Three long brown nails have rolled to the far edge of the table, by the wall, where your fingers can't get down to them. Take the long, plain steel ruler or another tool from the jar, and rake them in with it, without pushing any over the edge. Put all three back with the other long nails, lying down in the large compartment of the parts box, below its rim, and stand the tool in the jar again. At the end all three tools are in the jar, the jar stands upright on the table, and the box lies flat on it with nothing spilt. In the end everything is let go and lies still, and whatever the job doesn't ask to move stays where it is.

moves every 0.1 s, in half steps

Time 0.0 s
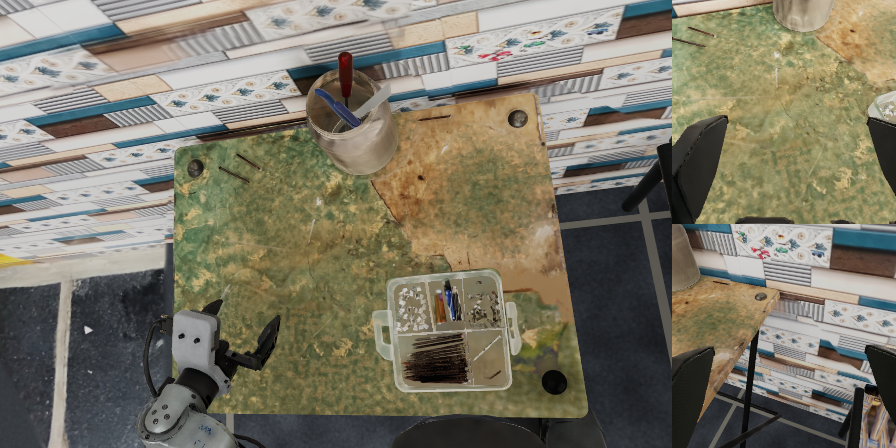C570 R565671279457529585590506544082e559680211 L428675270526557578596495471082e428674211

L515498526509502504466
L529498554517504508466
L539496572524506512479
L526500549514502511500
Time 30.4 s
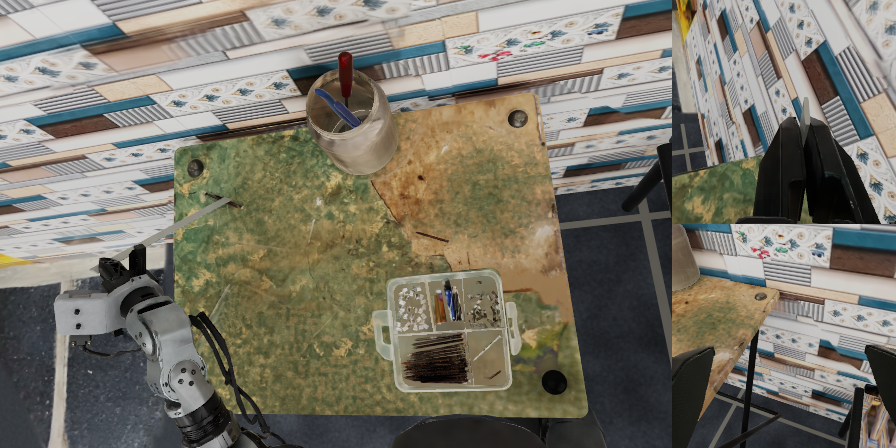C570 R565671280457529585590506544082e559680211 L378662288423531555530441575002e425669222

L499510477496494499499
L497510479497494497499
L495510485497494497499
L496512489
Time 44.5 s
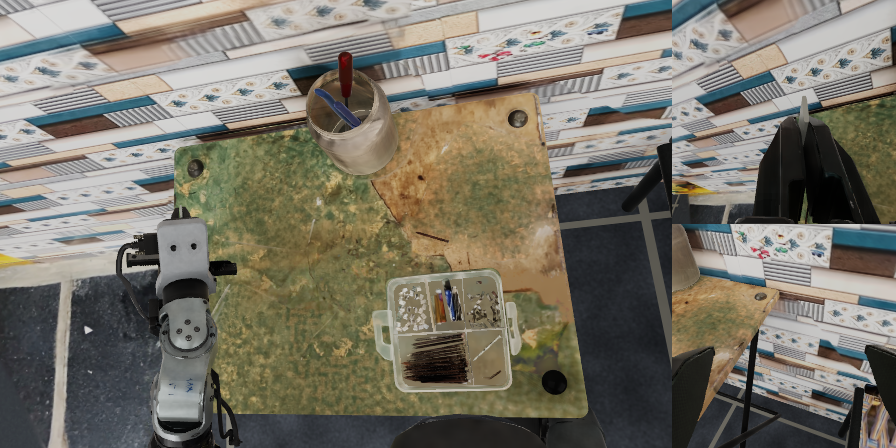C570 R565671280457529585590506544082e559680211 L414653299473530591587548509002e419654221

L504496501500508510499
L502490500502506511499
L498488500504504509499
L498484500504502509499
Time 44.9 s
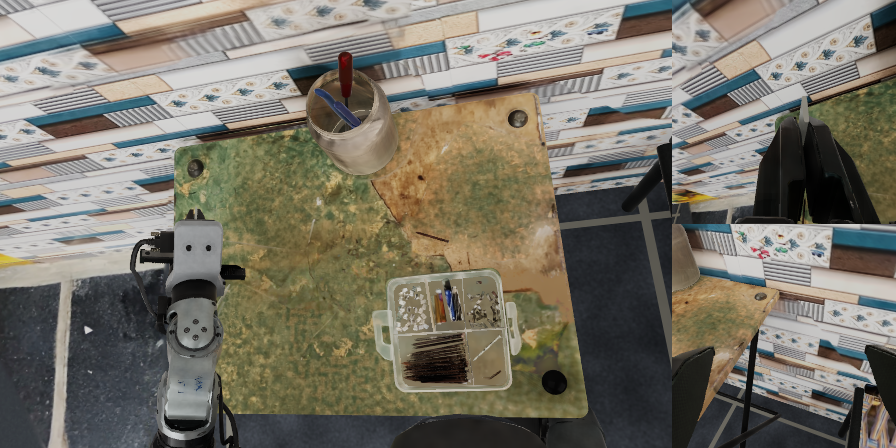C570 R565671280457529585590506544082e559680211 L417656299478534592586551501002e419653219

L496482501504500509499
L496484501504500509499
L496484501505502507499
L494482501506500508499
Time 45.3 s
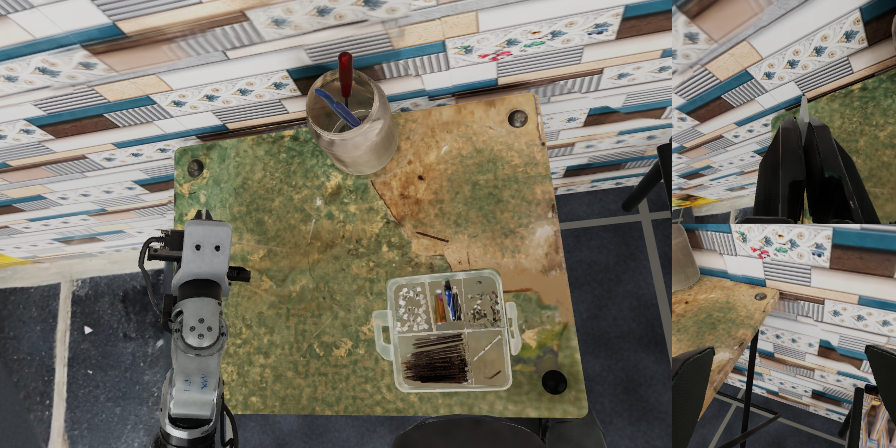C570 R565671280457529585590506544082e559680211 L418658299481536591585553497002e419653219

L490478500507498506499
L488474499509496506499
L486474499509496504499
L486472499509496504499
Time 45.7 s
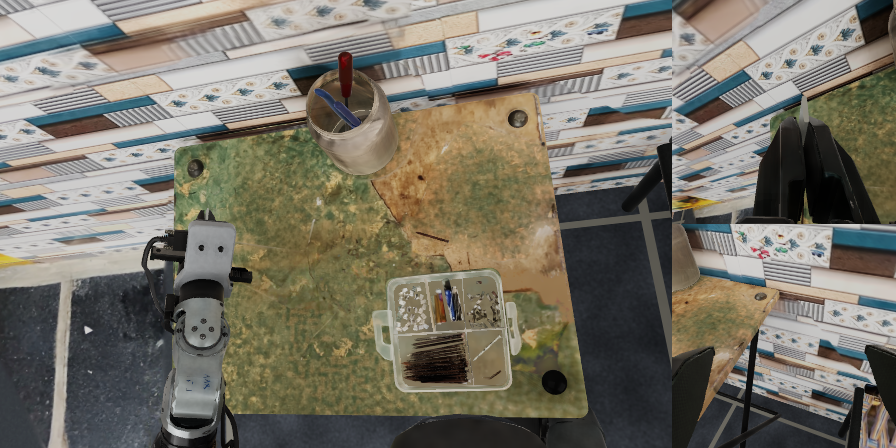C570 R565671280457529585590506544082e559680211 L419658299481536592584554496002e419653219

L485472501509496504499
L488476499507496504499
L492486500
L494492499
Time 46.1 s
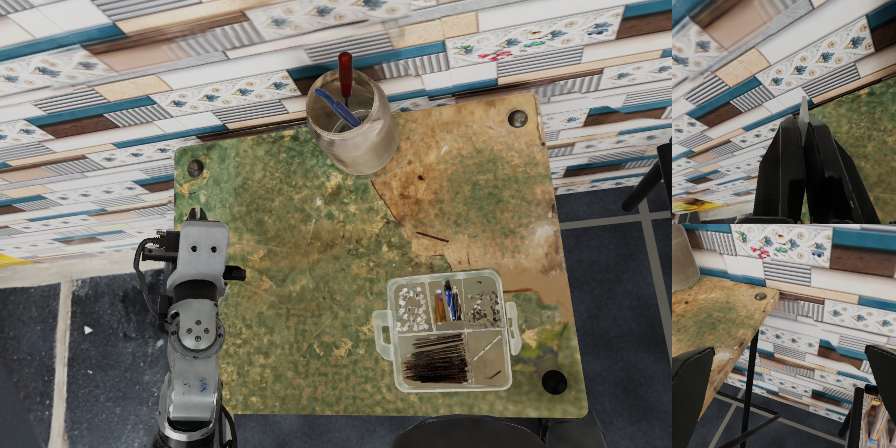C570 R565671280457529585590506544082e559680211 L417655299480532592583555499002e419653219

L496498499
hold
hold
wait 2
L500518502
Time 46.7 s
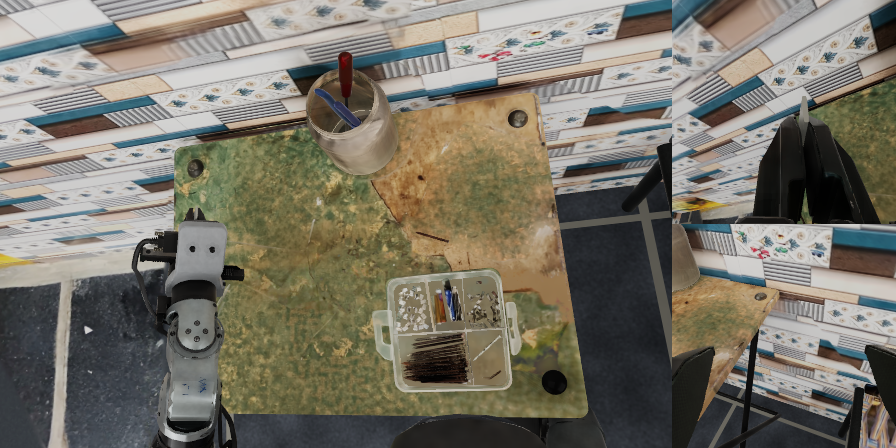C570 R565671280457529585590506544082e559680211 L417655299479532592583556500002e419653218

L500536502
L503542503
L510538502
L520526502
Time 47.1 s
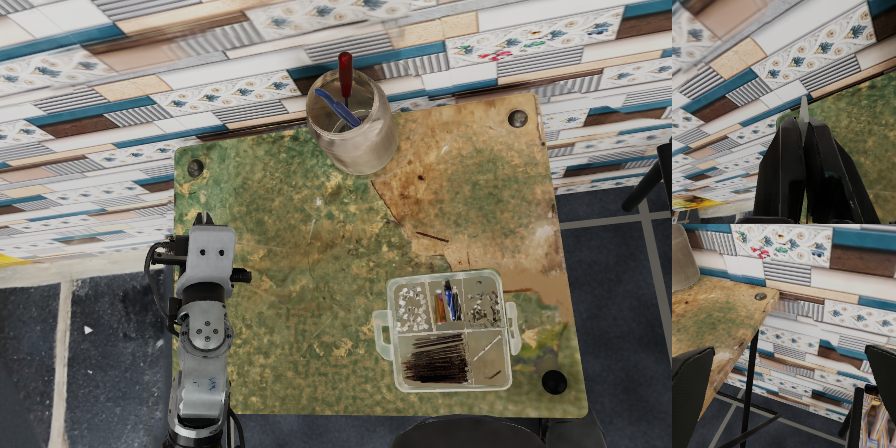C570 R565671280457529585590506544082e559680211 L417661299478532592583556500002e419656217

L527522500
L533514499
L537510500
L541506499499502496499
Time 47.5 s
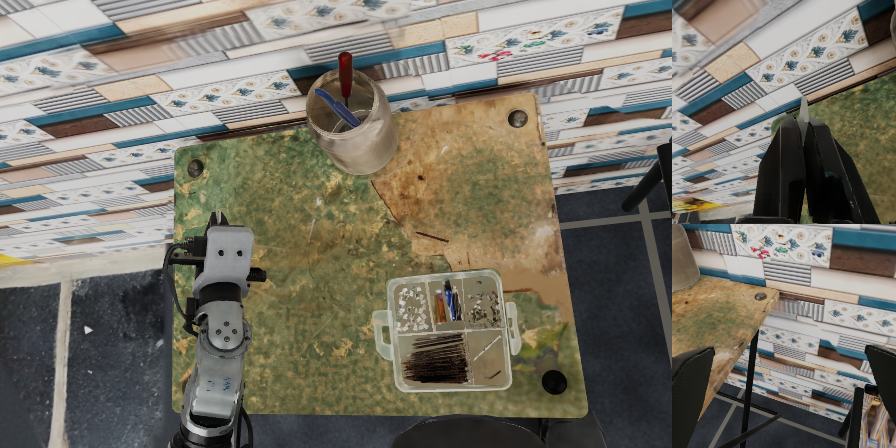C570 R565671280457529585590506544082e559680211 L421662300478530593583556501002e420658219

L544508497497502493499
L546508498495502493499
L548506498495502493499
L550508497495502493499
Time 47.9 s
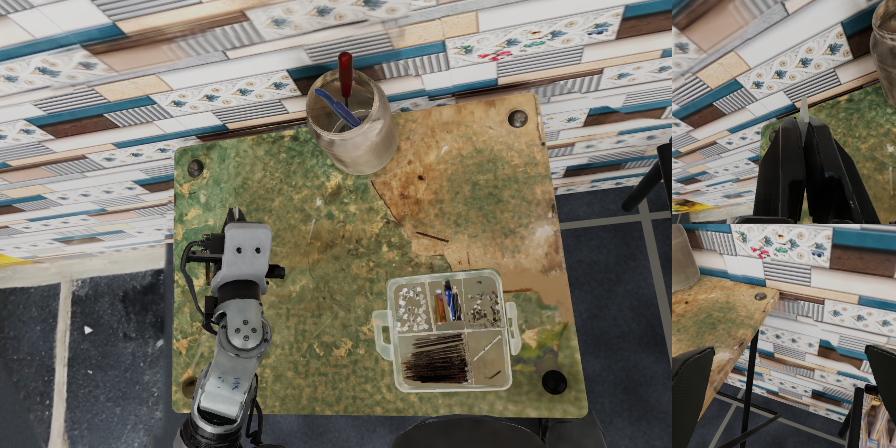C570 R565671280457529585590506544082e559680211 L428661300479530593585553502002e421660224

L550510497495502495499
L550510497493502494499
L550508497495502497499
L546512496493504496499e509498525
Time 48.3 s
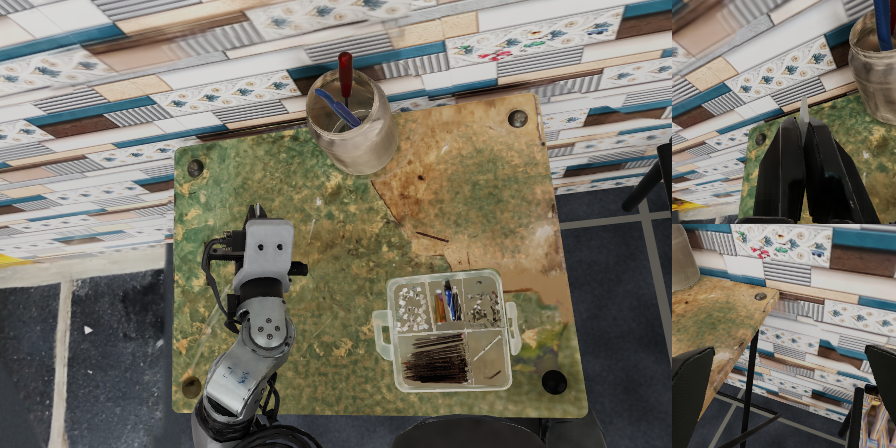C570 R565671280457529585590506544082e559680211 L436660300479530593586551503002e424662231

L538510496494504499499e499486512
L513504497495504497499
L494496501497504495499
L476478499
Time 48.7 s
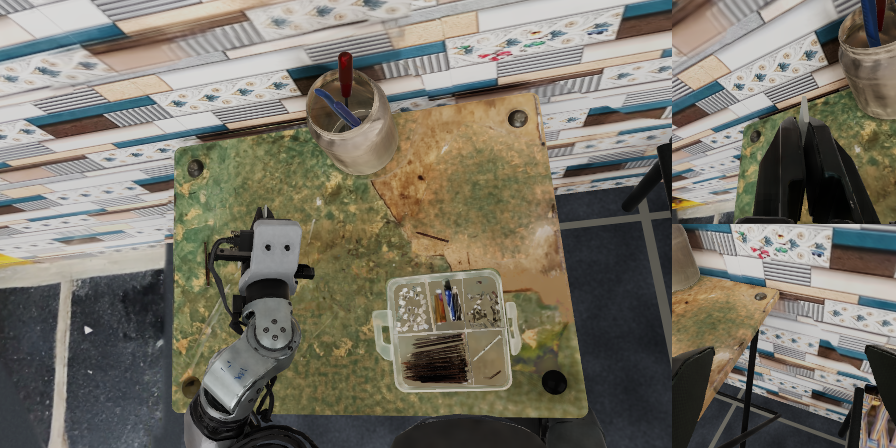C570 R565671280457529585590506544082e559680211 L437660299480533592586550500002e423659230

L469464501e477452474
L471434500e478428481
L477412501
L496442501498506491499
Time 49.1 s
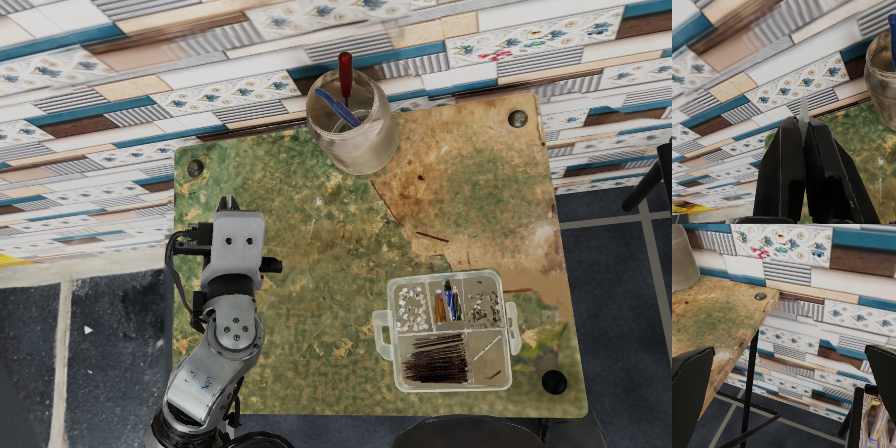C570 R565671280457529585590506544082e559680211 L431646300480529593585552502002e420648228

L498486500495502495499
L504516499493502496499
L504510501
L504508501
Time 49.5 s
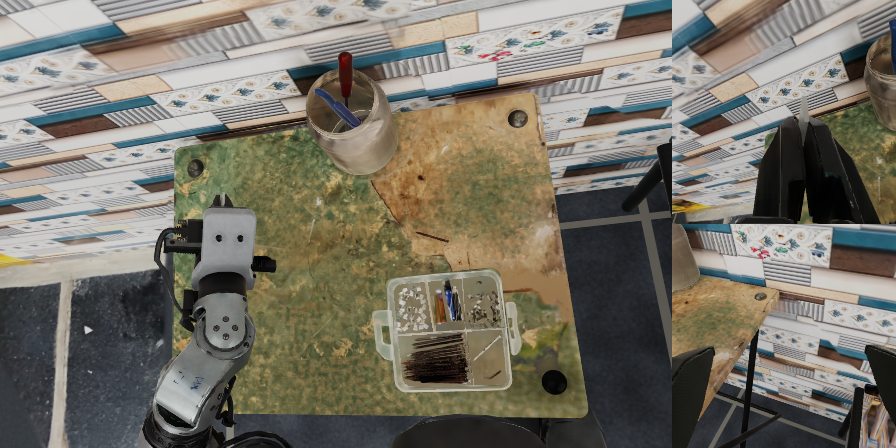C570 R565671280457529585590506544082e559680211 L431645299481532593586551501002e420646228

L504506501
L502504500
hold
hold
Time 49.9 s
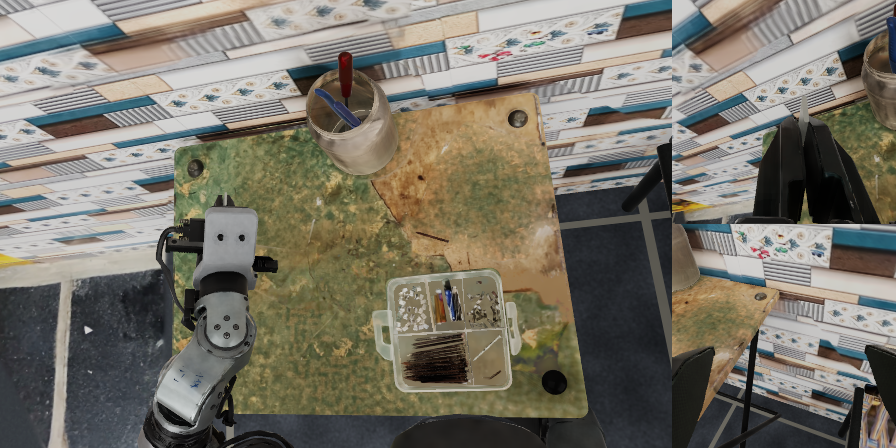C570 R565671280457529585590506544082e559680211 L431646299481533593587550500002e420646229

hold
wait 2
L519490517
L535480535502502498499
L552474544
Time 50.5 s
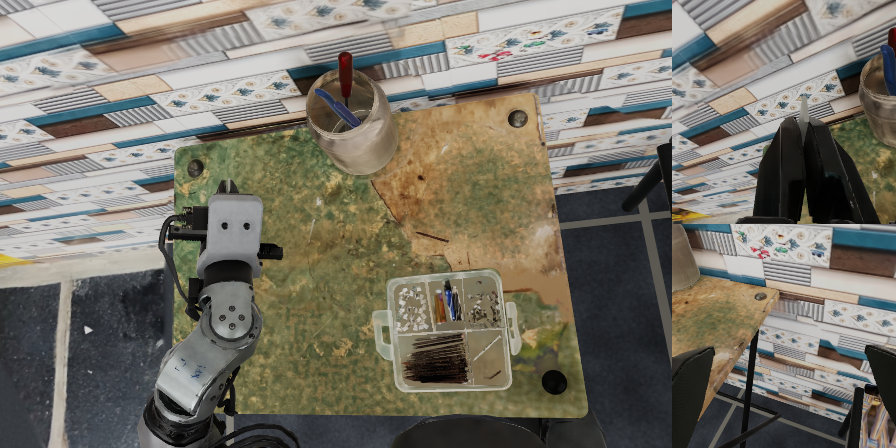C570 R565671280457529585590506544082e559680211 L435641303482528594587550502002e421643233

L553488547495500497499
L540498533492500498499
L545484537490498498499e535466553
L560456544495498497499e552448561
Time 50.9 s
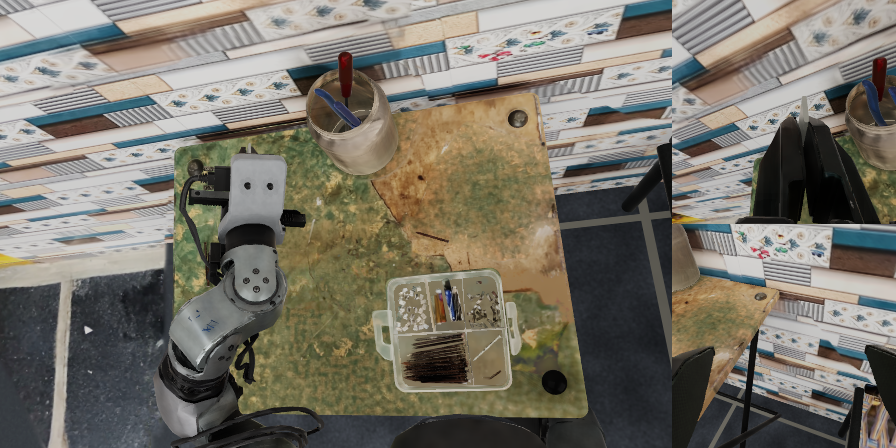C570 R565671280457529585590506544082e559680211 L444634311483528594588547501002e428639244

L588436546495502493499
L587442542491498494499
L594436529493500494499
L596434521497498497499
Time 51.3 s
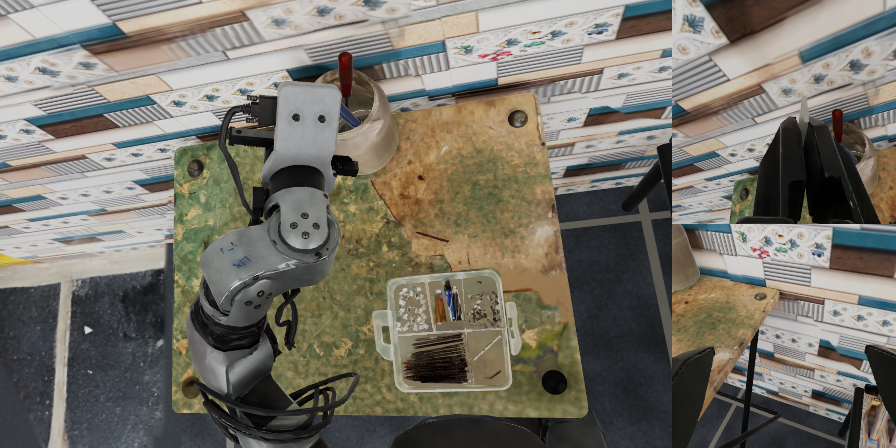C570 R565671280457529585590506544082e559680211 L462621318486530594590543499002e443627255

L600436510501498496499
L605438505505498497499
L594448501509498498499
L578458499513496499499
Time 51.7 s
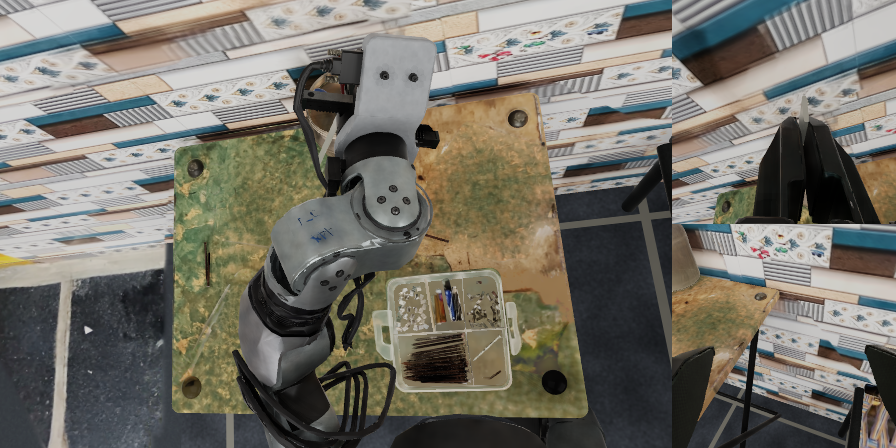C570 R565671280457529585590506544082e559680211 L481611319489528595591541499002e459617257

L566462496515494499499
L552468495512496501499
L554474496516498500499
L560480497518498500499
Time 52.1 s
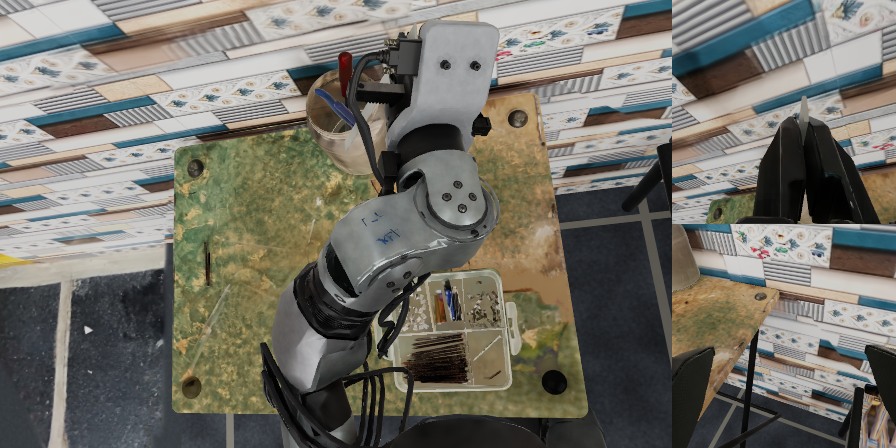C570 R565671280457529585590506544082e559680211 L492608319487522597591541503002e467615256

L573480496522500501499
L558480497520498502499
L523488507520498500499
L503500513516498500499
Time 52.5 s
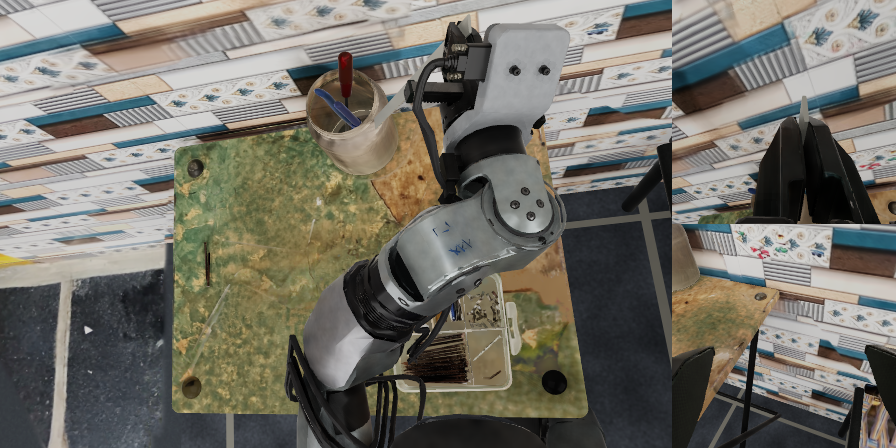C570 R565671280457529585590506544082e559680211 L500608320487514598591540507002e472617256

L495504515516500500499
L500500510514502501499
L501496506514502501499
L503496505510502502499e498518508
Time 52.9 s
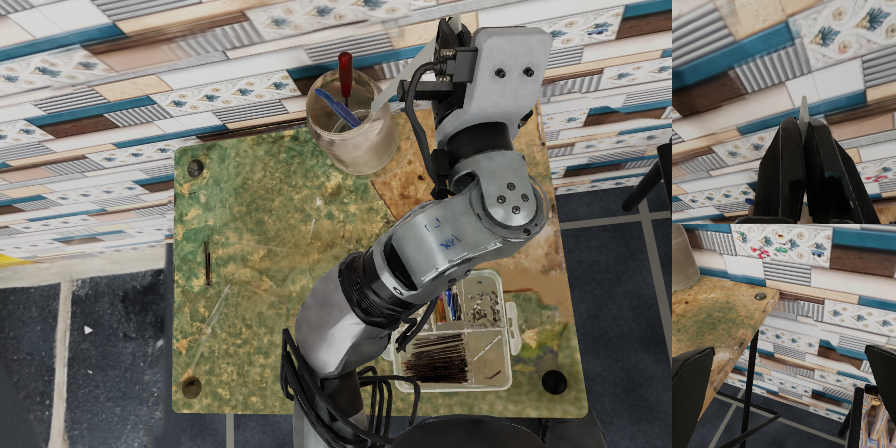C570 R565671280457529585590506544082e559680211 L498611323487508599591539509002e470621259

L503496505510502502499e501516506
L502494502508502502499
L500492502510502500499
L502492502510502500499
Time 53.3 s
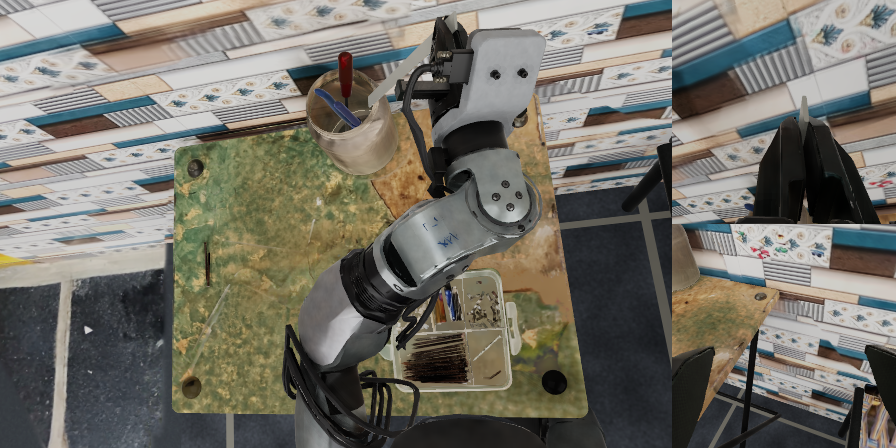C570 R565671280457529585590506544082e559680211 L497612324487506599591539510002e469624260

L504490499508502500499
L507488497506502501499
L507488495
L505490495
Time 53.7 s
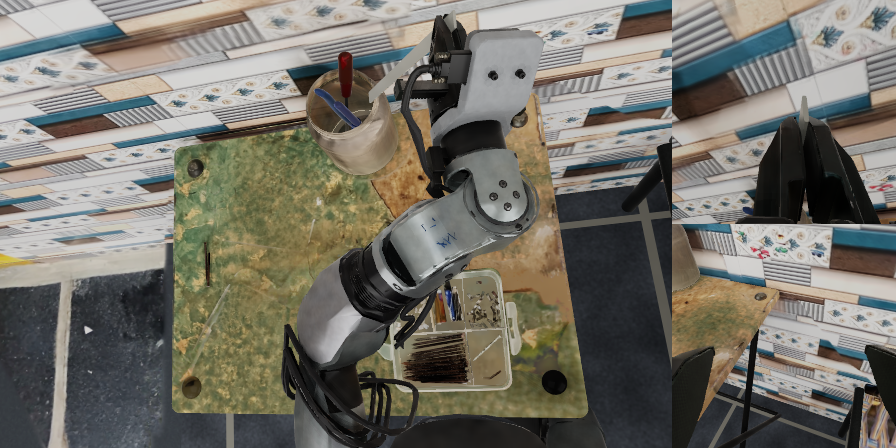C570 R565671280457529585590506544082e559680211 L497613325487505599591539510002e468625261

L505488495
L505488495
L505490497
L505494497
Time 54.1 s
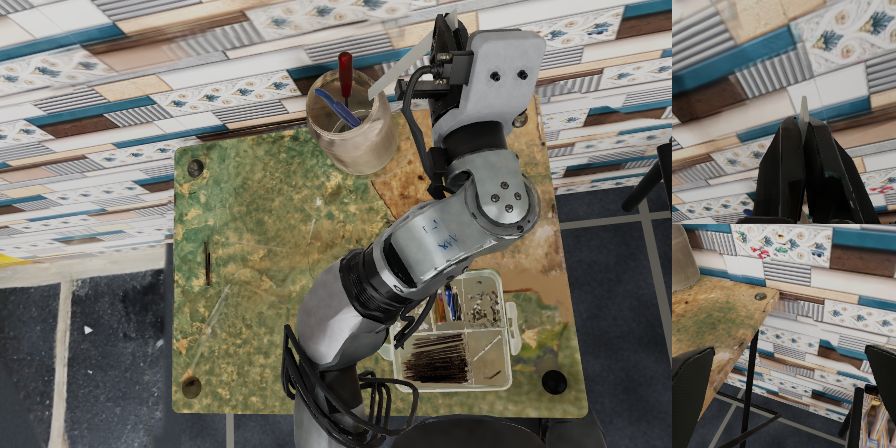C570 R565671280457529585590506544082e559680211 L498612325487504599591539510002e468625261

L502496498
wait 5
L484522509500500498499
L465546517501498496499
L464550516
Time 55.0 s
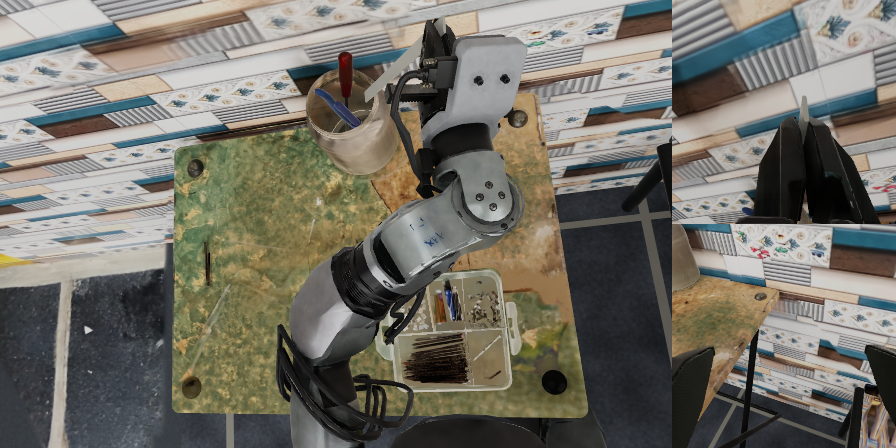C570 R565671280457529585590506544082e559680211 L494617326487504599592538511002e465629262

L464546516503500495499
L465550519502500492499
L467548517501500494499
L472548514502500492499
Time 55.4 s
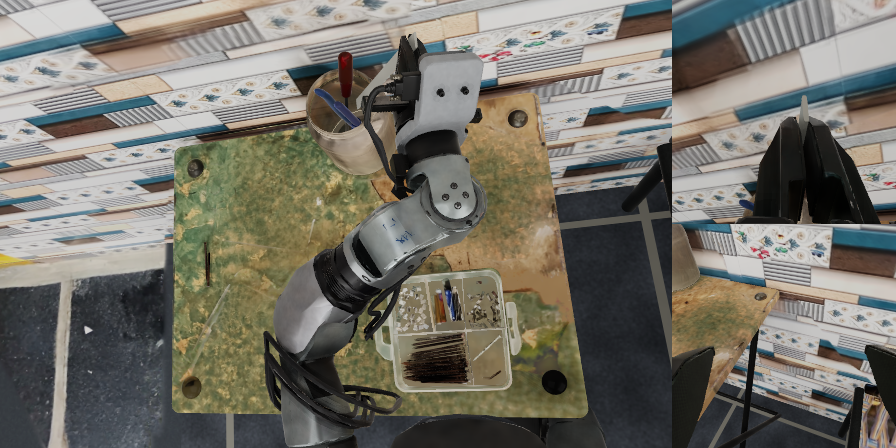C570 R565671280457529585590506544082e559680211 L488626330486504599593535512002e458636263

L470556516504500493499
L472550514501500494499
L475548511503500495499
L479554512503500495499
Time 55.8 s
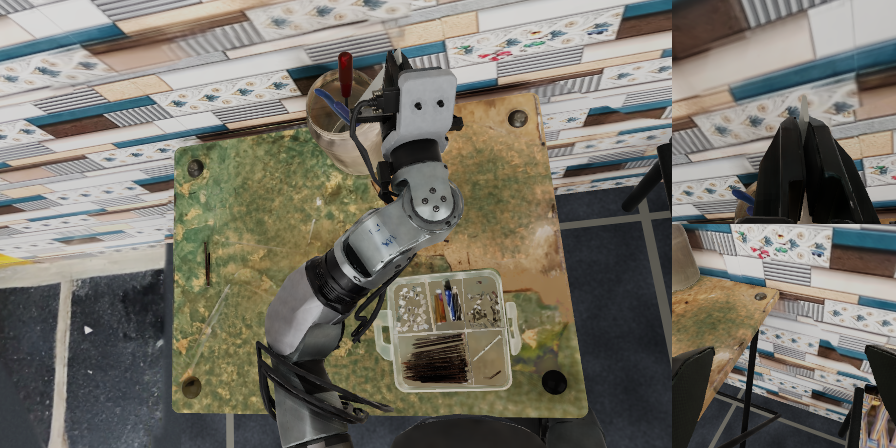C570 R565671280457529585590506544082e559680211 L483636332486504599594532512002e454644262

L477554511e485548493
L483542511e492540492
L484532509
L484528509
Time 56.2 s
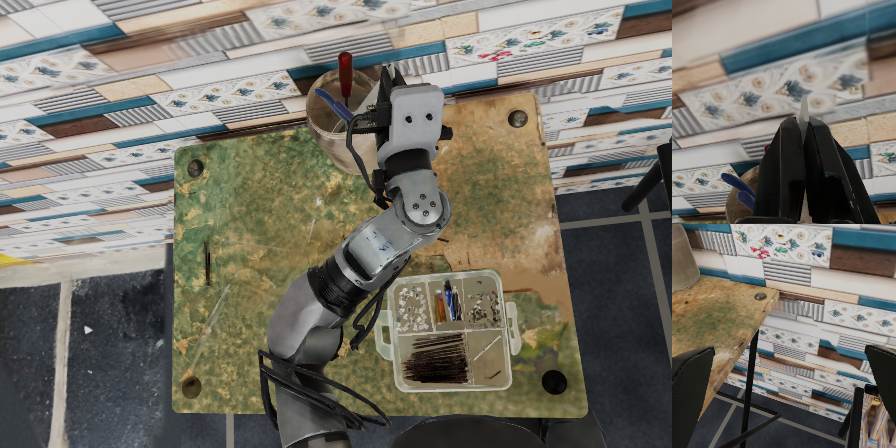C570 R565671280457529585590506544082e559680211 L480645334486504599594532512002e452651261

L486526509
L490524508
L490518506
L491516504
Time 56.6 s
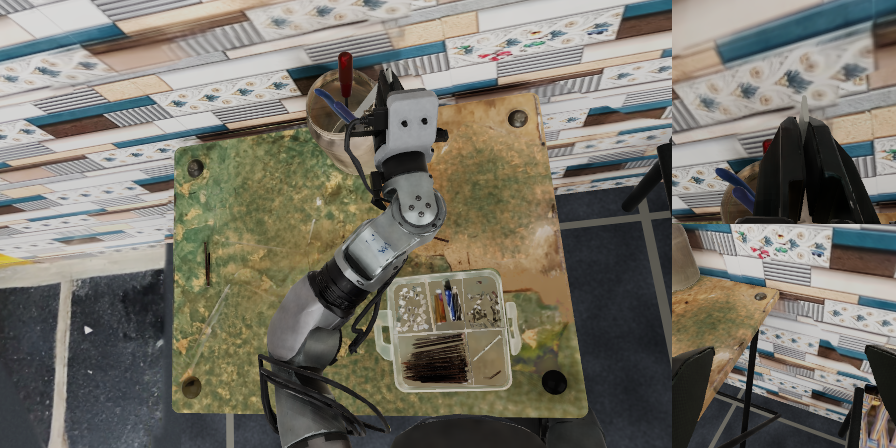C570 R565671280457529585590506544082e559680211 L479649335486503599594531512002e451653260

L491514504
L488514506
L488514506
L488514506
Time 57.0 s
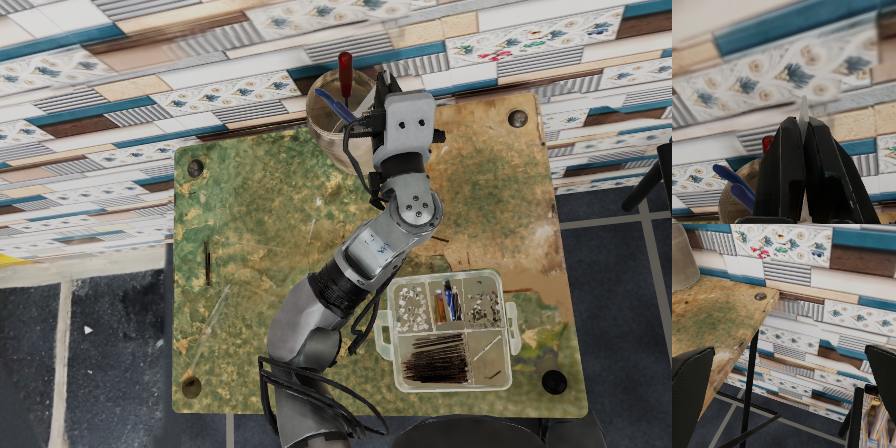C570 R565671280457529585590506544082e559680211 L478651336486503599594531512002e450654259

L491512504
L493508503498498498540
L494506501498498498540
L496504501498498498538
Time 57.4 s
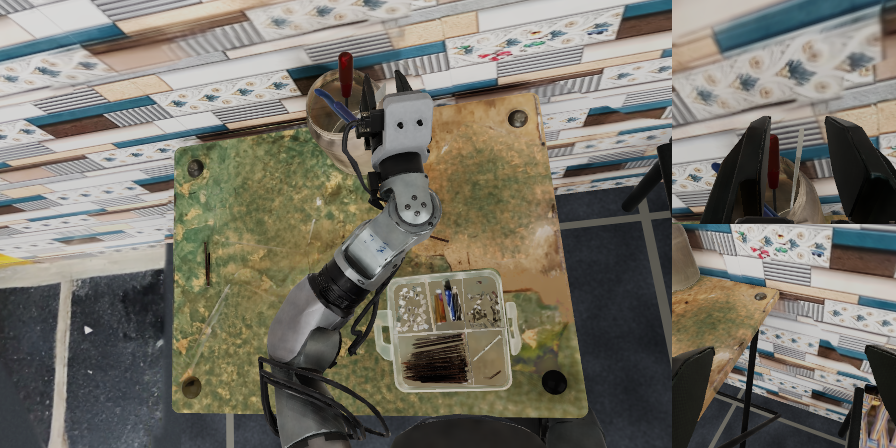C570 R565671280457529585590506544082e559680211 L477652336486503599594531513037e450654259

L496504499498500498519
L496504499498500498507
L496502499
hold
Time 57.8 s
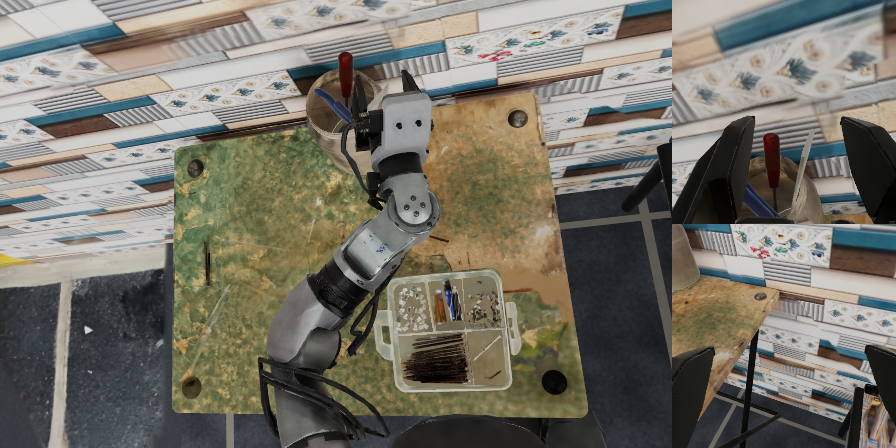C570 R565671280457529585590506544082e559680211 L477652336485503599594531513050e450655259

hold
hold
hold
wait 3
L503502470
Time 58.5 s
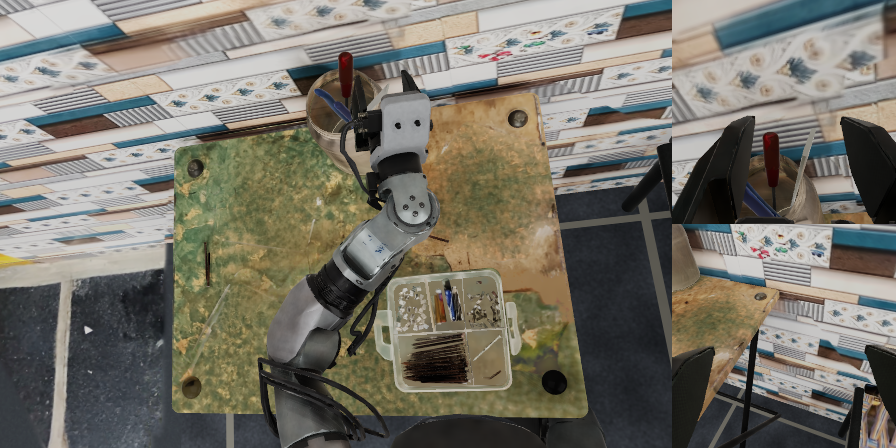C570 R565671280457529585590506544082e559680211 L477652335485504599594530513050e449655259

L507502440498498500500
L508500430
L510498426497500497500
L501502422
